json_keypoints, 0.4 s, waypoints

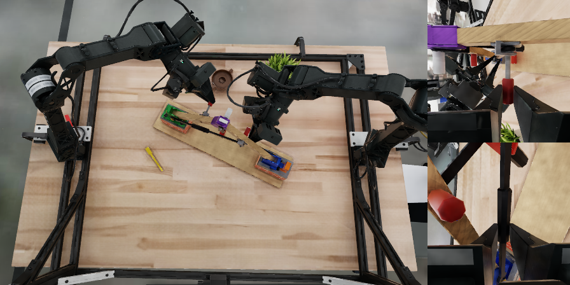R 24 -93 123, -61 47 -64, 73 2 -68, 13. L 121 27 188, -58 -66 -49, 23 44 -87, 11. Camera -170 12 913, 23 1 -97, 2 -100 0
{"right": {"points": [96.8, -149.7, 200.2, 11.8, -93.7, 134.5, 35.8, -93.1, 112.1]}, "left": {"points": [190.3, 105.9, 246.0, 124.7, 34.0, 174.1, 117.4, 20.3, 201.2]}}

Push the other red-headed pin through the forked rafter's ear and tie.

{"right": {"points": [97.0, -149.4, 200.3, 16.8, -93.6, 130.0, 31.4, -93.3, 116.4]}, "left": {"points": [185.7, 107.6, 245.2, 117.9, 34.0, 178.1, 113.5, 25.1, 195.4]}}
